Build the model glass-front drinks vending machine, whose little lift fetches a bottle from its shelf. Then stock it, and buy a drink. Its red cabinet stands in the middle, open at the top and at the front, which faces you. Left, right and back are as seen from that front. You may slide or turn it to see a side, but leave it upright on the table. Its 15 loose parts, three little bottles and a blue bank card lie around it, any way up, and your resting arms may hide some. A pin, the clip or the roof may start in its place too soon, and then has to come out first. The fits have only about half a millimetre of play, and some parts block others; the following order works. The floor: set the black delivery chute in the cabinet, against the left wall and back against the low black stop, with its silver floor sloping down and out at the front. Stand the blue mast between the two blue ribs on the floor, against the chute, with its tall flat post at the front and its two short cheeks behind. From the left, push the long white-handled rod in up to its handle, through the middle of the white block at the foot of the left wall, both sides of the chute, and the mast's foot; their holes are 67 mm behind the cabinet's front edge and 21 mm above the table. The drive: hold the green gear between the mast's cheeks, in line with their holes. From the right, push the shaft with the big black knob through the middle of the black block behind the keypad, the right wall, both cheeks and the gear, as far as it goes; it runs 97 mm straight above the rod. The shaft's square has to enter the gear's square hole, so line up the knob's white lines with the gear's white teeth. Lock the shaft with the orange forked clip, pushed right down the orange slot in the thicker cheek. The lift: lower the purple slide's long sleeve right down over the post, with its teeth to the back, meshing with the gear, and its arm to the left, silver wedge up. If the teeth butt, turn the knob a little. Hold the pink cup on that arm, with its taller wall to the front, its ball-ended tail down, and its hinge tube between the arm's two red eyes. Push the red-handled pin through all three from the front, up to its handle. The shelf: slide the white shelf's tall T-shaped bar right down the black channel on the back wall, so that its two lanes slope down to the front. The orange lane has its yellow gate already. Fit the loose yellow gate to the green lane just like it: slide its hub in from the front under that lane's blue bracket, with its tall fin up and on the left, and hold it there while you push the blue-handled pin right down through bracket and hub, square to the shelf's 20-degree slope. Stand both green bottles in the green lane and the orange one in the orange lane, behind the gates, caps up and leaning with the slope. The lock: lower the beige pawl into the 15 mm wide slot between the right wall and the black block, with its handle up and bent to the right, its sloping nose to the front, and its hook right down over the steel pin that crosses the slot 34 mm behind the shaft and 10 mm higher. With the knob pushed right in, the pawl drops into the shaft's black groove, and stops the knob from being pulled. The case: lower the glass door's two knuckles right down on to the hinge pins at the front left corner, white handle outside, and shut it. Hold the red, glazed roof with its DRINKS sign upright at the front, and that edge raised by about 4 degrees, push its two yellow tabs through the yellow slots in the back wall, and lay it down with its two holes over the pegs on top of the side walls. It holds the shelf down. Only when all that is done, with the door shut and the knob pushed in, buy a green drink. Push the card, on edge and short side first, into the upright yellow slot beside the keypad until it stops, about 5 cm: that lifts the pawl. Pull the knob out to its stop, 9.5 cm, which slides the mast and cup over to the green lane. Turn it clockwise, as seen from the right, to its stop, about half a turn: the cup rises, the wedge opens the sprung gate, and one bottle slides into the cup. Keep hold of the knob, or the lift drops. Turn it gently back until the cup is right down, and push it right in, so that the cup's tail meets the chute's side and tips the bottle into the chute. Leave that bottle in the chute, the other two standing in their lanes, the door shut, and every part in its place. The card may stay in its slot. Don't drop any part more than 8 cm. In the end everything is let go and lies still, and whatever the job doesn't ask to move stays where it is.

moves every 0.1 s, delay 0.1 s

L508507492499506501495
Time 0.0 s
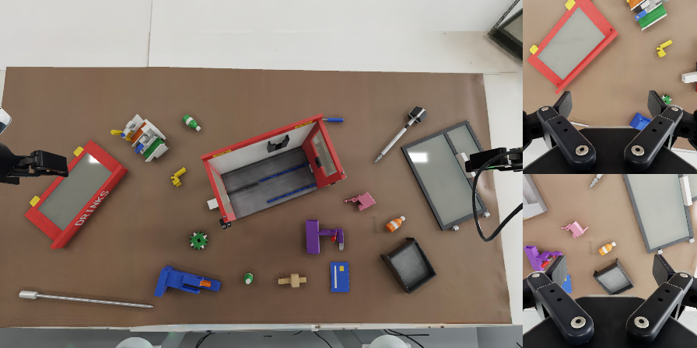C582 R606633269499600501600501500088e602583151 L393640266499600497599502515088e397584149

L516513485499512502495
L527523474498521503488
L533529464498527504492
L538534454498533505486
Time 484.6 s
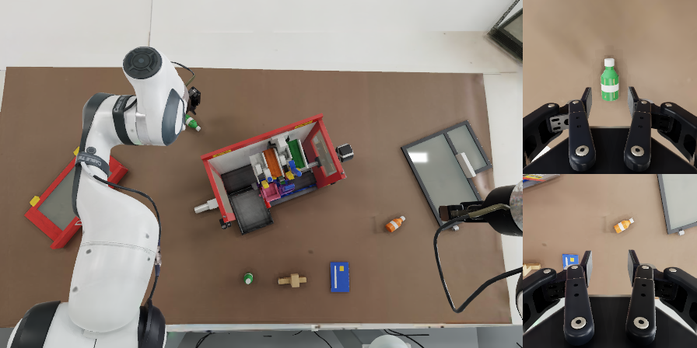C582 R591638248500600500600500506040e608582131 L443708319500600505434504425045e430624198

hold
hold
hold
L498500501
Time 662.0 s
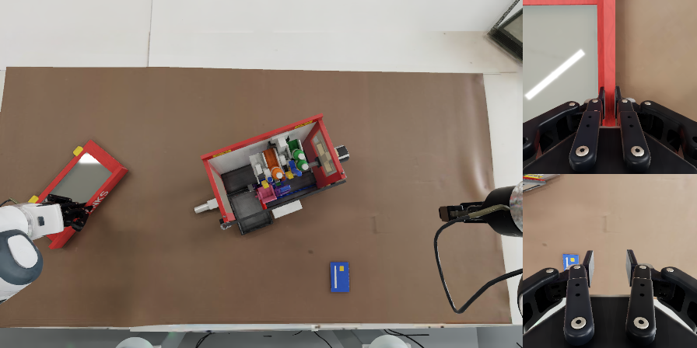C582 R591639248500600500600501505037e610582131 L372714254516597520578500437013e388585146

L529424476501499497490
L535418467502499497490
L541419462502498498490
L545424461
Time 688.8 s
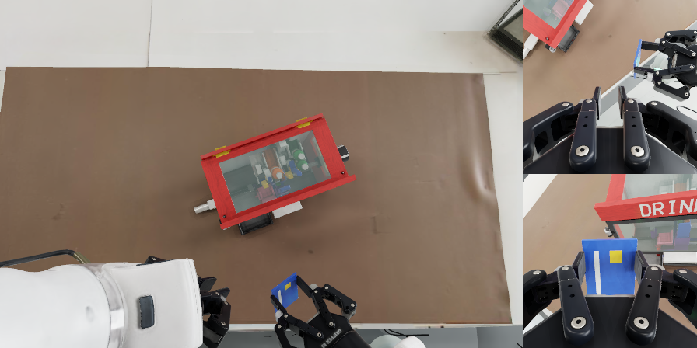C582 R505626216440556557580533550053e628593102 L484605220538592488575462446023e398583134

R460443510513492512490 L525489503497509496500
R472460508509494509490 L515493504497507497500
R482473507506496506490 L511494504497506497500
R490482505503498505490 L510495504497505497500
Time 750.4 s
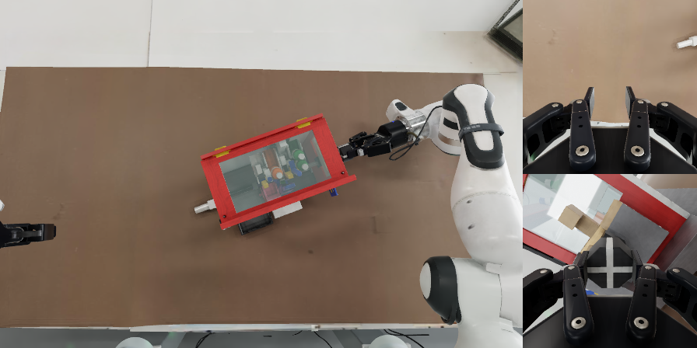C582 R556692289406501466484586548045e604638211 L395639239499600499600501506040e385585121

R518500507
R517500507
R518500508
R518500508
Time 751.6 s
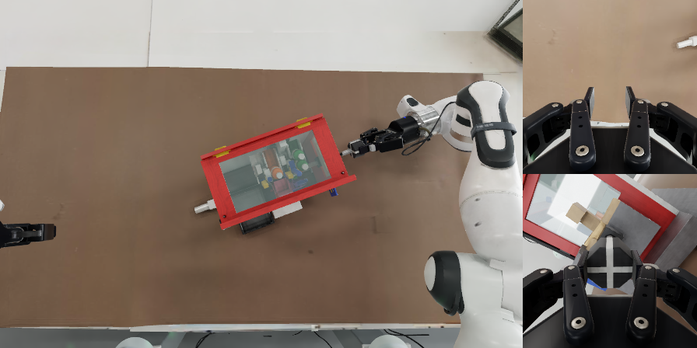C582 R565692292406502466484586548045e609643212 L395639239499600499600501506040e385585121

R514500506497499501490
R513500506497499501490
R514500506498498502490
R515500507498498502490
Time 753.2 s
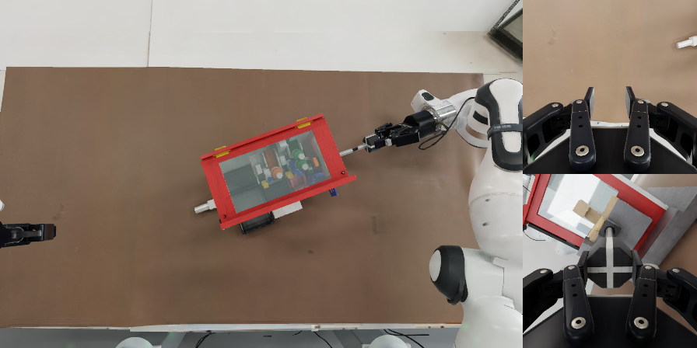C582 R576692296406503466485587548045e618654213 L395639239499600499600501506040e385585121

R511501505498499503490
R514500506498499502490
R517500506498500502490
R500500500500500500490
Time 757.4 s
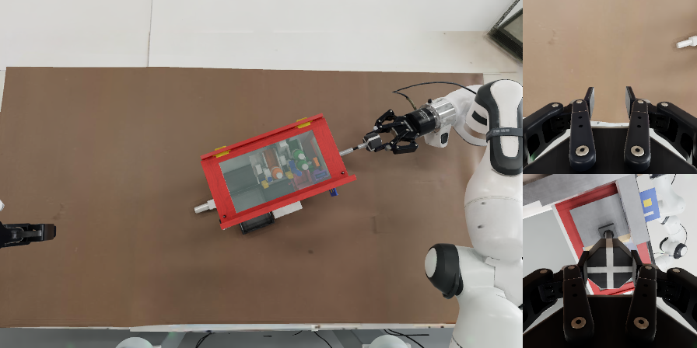C582 R576693297408503462535466413045e621663213 L395639239499600499600501506040e385585121

R506499504470503490490e505505499
R506499505472503490490e505504499
R506499505474503491490
R506499505474503491490
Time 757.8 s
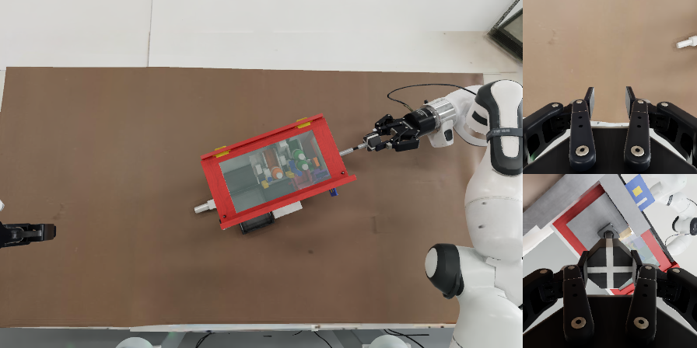C582 R576693296408503461529438427045e621663213 L395639239499600499600501506040e385585121

R505499505476503491490
R505499505477503491490
R505499505479503492490
R505499505480503492490
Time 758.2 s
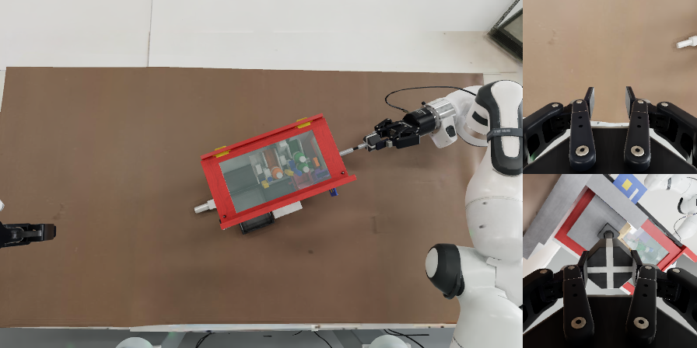C582 R576692296408502461522420444045e621663213 L395639239499600499600501506040e385585121

R505499505481503492490
R505500506481503492490
R505500506482503492490
R505500506483503493490
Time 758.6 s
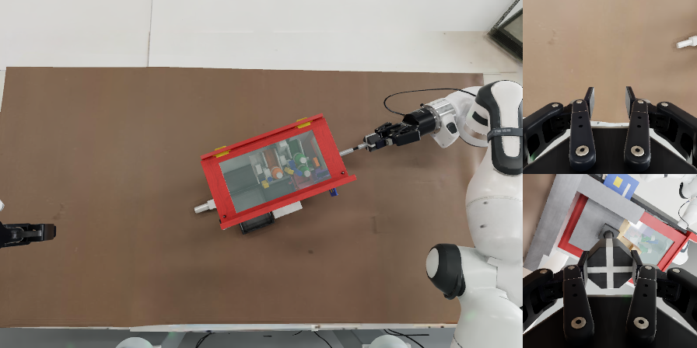C582 R576692296408501461517412456045e621662213 L395639239499600499600501506040e385585121

R505500506484503493490
R505500506484503493490
R505500506484503493490
R500500500500500500490
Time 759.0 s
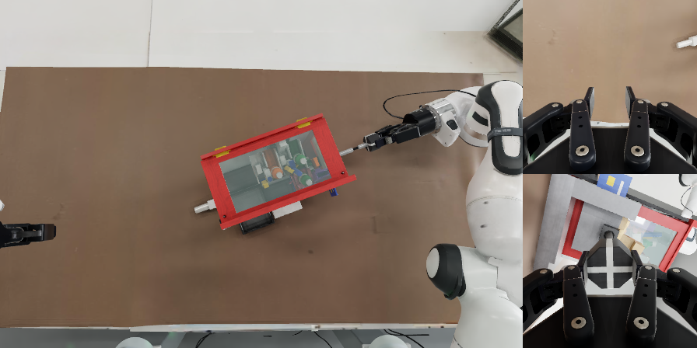C582 R576692296408501461512406468045e621662213 L395639239499600499600501506040e385585121

R500500500500500500490
hold
hold
hold
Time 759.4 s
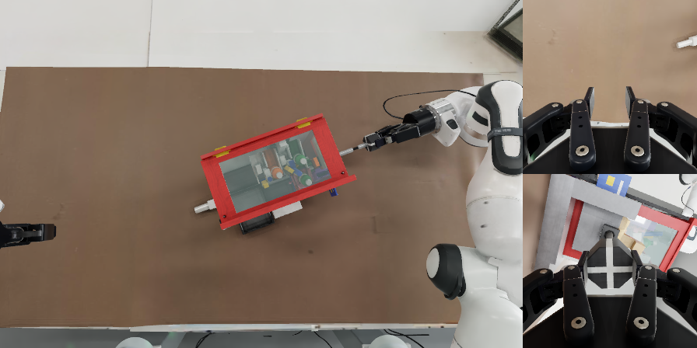C582 R576692296408501461512406468045e621662213 L395639239499600499600501506040e385585121

hold
hold
hold
hold
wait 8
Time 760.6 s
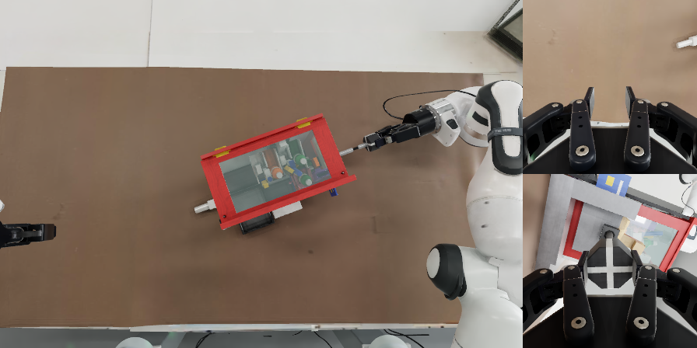C582 R576692296408501461512406469045e621662213 L395639239499600499600501506040e385585121

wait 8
R500500500503500501490
R500500500505500502490
R500500500510500504490
R500500500514500506490
R500500500519500508490
R500500500500500500490
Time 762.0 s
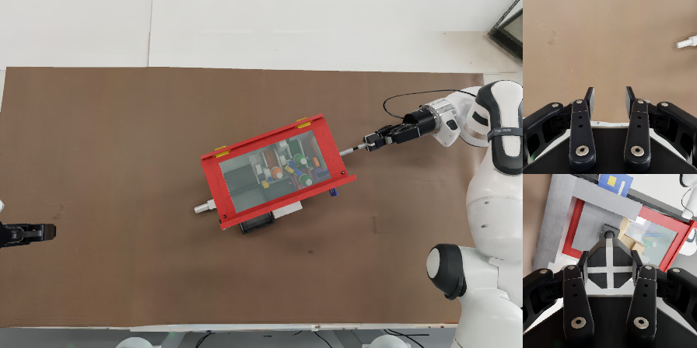C582 R576692296408501461514408464045e621662213 L395639239499600499600501506040e385585121

R500500500500500500490
hold
hold
hold
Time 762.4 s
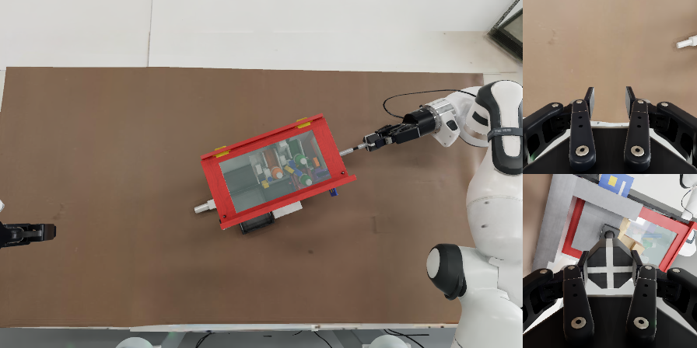C582 R576692296408501461513408464045e621662213 L395639239499600499600501506040e385585121

R500500500505500502490
R500500500508500503490
R500500500512500505490
R500500500515500506490
R500500500518500508490
R500500500521499509490
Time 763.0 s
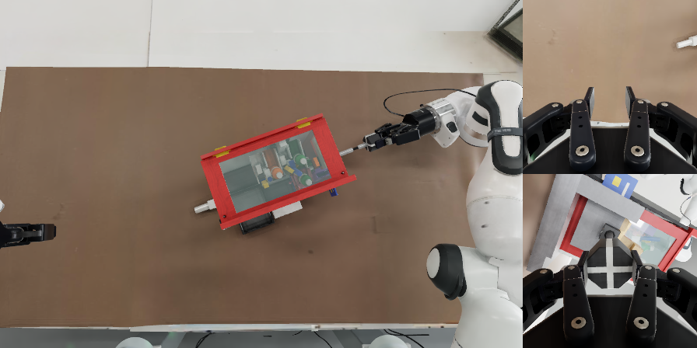C582 R576693296408502461517412456045e621662213 L395639239499600499600501506040e385585121

R500499500524499510490
R500499500527499511490e502506500
R500499500530499513490
R500499500533499514490
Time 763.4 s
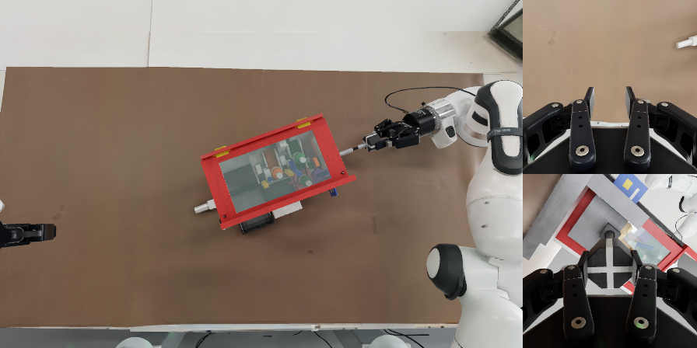C582 R576693296408502462524425438045e621662213 L395639239499600499600501506040e385585121

R501498499534498515490
R501498499535498515490
R501498499535498515490e503513499
R501498498536498515490
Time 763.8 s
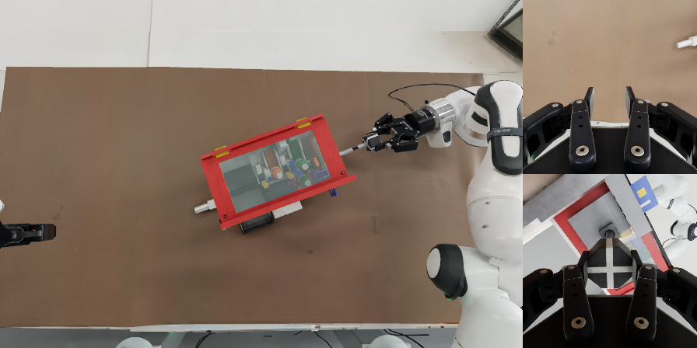C582 R575693297407502463533456416045e621662213 L395639239499600499600501506040e385585121

R501498498536498515490
R501498498536497515490e503514499
R501498497536497515490e503515499
R502498497536497515490e503515499
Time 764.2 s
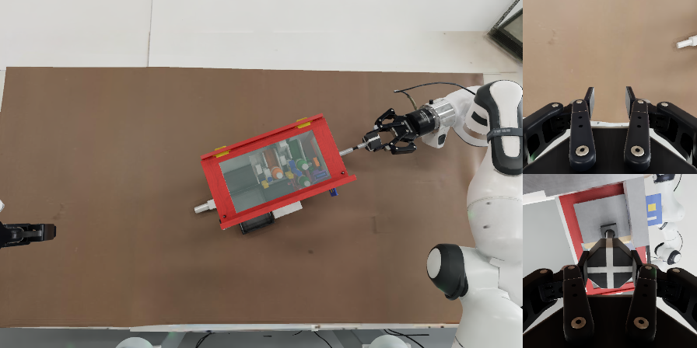C582 R575693297407503463536487408045e621662213 L395639239499600499600501506040e385585121

R502498497536497515490
R502498496536497515490
R502498496536497515490
R502498496536497515490
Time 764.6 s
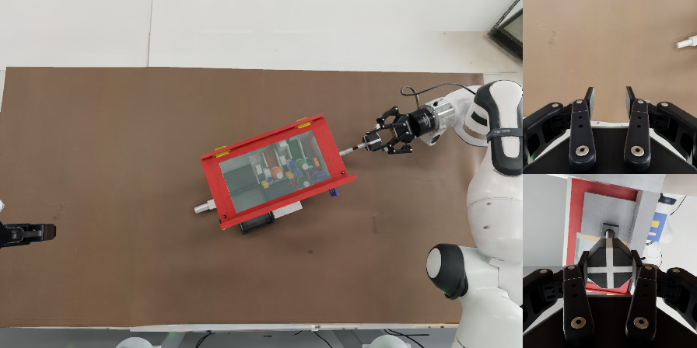C582 R575693297407502463536528411045e621663213 L395639239499600499600501506040e385585121

R502498496536497515490
R502499496536497514490
R502499496536497514490
R502499496536497514490e502511499
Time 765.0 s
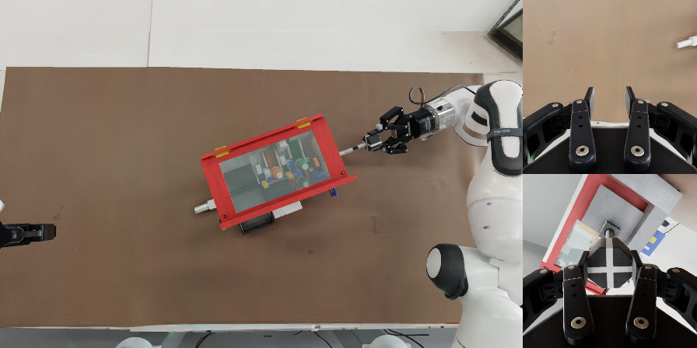C582 R575692297407502464531557424045e621663213 L395639239499600499600501506040e385585121

R502499496536497514490e502510499
R501499496536497514490
R501500496535497513490
R501500496535497513490
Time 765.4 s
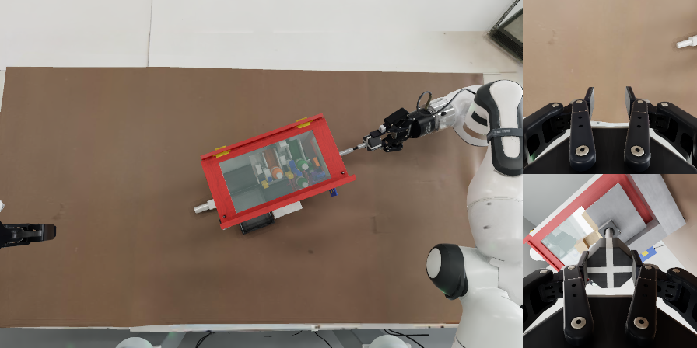C582 R575692297407501464521583448045e621663213 L395639239499600499600501506040e385585121

R501500496535497513490
R501500497536497513490
R501500497536497513490
R501500497536497513490
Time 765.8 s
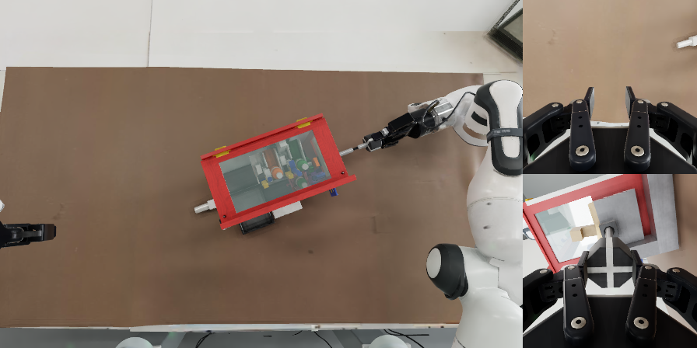C582 R575692297407501463509597479045e621663213 L395639239499600499600501506040e385585121

R501500497536498513490
R501500497536498513490e502496500
R501499497533498512490
R501499497531498512490
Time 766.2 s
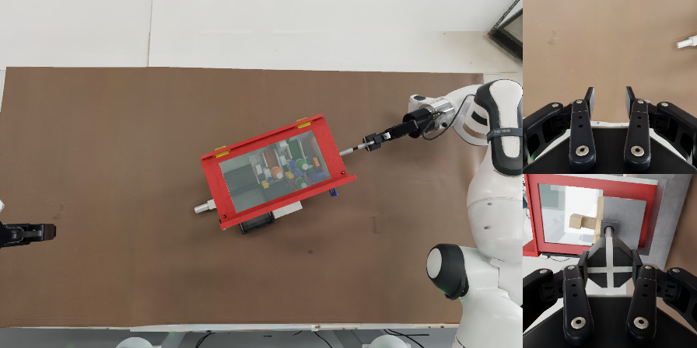C582 R575692297407502463496599514045e621663213 L395639239499600499600501506040e385585121

R501500497527498511490
R501500496525498510490
R501500496521498509490
R502500496518499507490
